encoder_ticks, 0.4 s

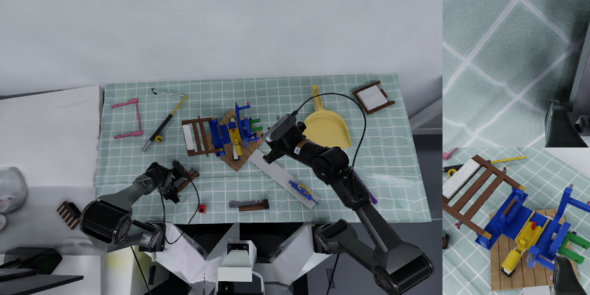R joints 29 64 -61 17 41 -22, 275 -96 307, 55 53 -64, 70 -71 1, 22. L joints -20 87 -27 5 40 24, 155 259 19, -8 11 -99, -76 -65 -1, 25. Camera 0 -11 1062, 30 6 -95, 1 -100 -6
2382,2777,1356,2236,2514,1794,22,1821,3039,1746,2107,2507,2321,25

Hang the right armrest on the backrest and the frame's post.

2382,2777,1356,2236,2514,1794,23,1827,3043,1742,2112,2514,2323,0
